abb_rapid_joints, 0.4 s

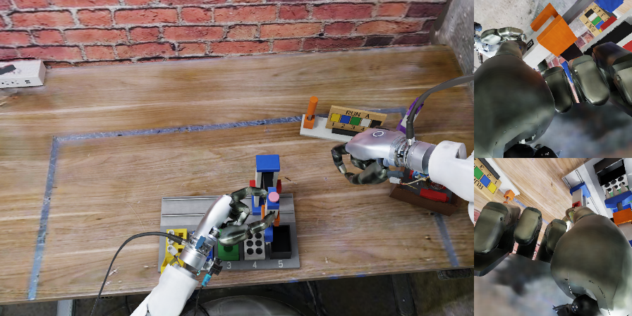R joints -62 -63 19 -126 -5 3 58, 458 -227 283, -5 33 -94, -96 -28 -4, 0, tips 6 -157 237, 5 -161 238, 12 -136 156, 36 -137 149, 50 -146 133. L joints 72 25 26 -114 3 -16 0, 409 -70 246, 0 -100 -1, 100 0 0, 21, tips -39 156 227, -39 189 225, -16 150 130, 6 152 125, 21 164 111. Camera 27 31 1134, 50 -4 -87, -8 -100 0
T_ROB_R: MoveAbsJ [-61.7,-62.8,19.0,-126.2,-5.1,2.8,58.5], vmax, fine, tool0;
T_ROB_R: g_MoveTo 0.0;
T_ROB_R: Set_thumb [6.5,-156.6,236.9];
T_ROB_R: Set_index [4.7,-160.8,238.2];
T_ROB_R: Set_middle [12.1,-136.1,155.8];
T_ROB_R: Set_ring [36.1,-137.0,149.4];
T_ROB_R: Set_little [50.0,-145.8,132.9];
T_ROB_L: MoveAbsJ [72.4,25.4,25.7,-114.1,3.3,-16.0,0.0], vmax, fine, tool0;
T_ROB_L: g_MoveTo 21.2;
T_ROB_L: Set_thumb [-38.9,155.6,226.7];
T_ROB_L: Set_index [-39.2,188.7,225.5];
T_ROB_L: Set_middle [-15.9,150.0,130.4];
T_ROB_L: Set_ring [5.8,152.1,124.8];
T_ROB_L: Set_little [20.8,163.7,111.4];

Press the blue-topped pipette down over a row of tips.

T_ROB_R: MoveAbsJ [-41.2,-69.2,-1.0,-128.6,3.2,8.5,59.4], vmax, fine, tool0;
T_ROB_L: MoveAbsJ [70.6,22.0,29.6,-113.1,6.6,-14.1,1.6], vmax, fine, tool0;
T_ROB_L: g_MoveTo 6.9;
T_ROB_L: Set_thumb [-38.9,155.1,226.9];
T_ROB_L: Set_index [-39.0,188.3,225.3];
T_ROB_L: Set_little [20.8,163.8,111.3];
